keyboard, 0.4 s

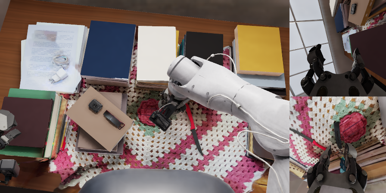R 90 932 239, -13 98 -16, -77 0 63, 40. L -372 736 144, 59 34 74, -21 94 -27, 95. Camera 1001, 0 96 29, 100 0 0

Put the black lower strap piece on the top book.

R> a6 f37 s7 e1
